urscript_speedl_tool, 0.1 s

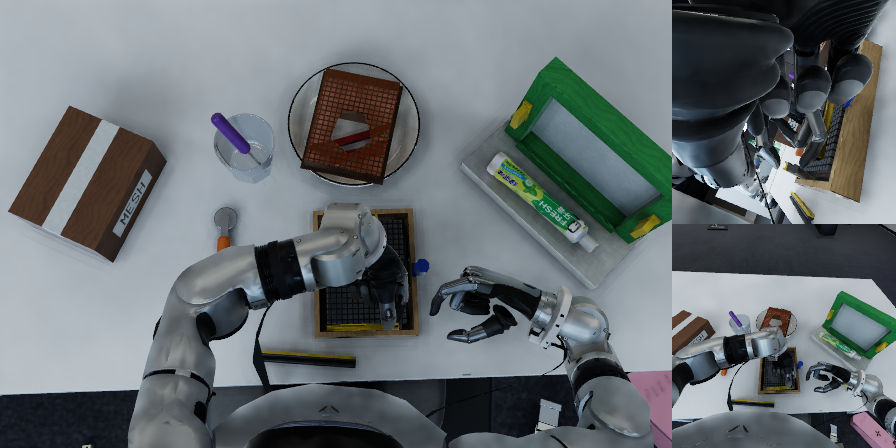R 129 859 102, -83 8 -56, 56 16 -81, 27, tips 6 -73 136, 5 -113 136, 13 -74 87, 27 -78 83, 40 -81 75. L 70 893 107, 19 31 -93, 29 89 35, 18, tips -3 79 132, -5 111 131, 5 79 82, 19 82 79, 34 82 75. Camera 947, 0 97 25, 100 0 0

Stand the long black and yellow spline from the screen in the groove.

speedl(in_tool([0.000, 0.000, 0.000, 0.00, 0.00, 0.00]), a=5) # right
rq_move(163) # right
set_thumb([0.000, 0.000, 0.000]) # right
set_index([0.000, 0.000, 0.000]) # right
set_middle([0.000, 0.000, 0.000]) # right
set_ring([0.000, 0.000, 0.000]) # right
set_little([0.000, 0.000, 0.000]) # right
speedl(in_tool([-0.021, -0.027, -0.080, -0.01, 0.01, 0.03]), a=5) # left
rq_move(188) # left
set_thumb([0.000, 0.000, 0.000]) # left
set_index([0.000, 0.000, 0.000]) # left
set_middle([0.000, 0.000, 0.000]) # left
set_ring([0.000, 0.000, 0.000]) # left
set_little([0.000, 0.000, 0.000]) # left
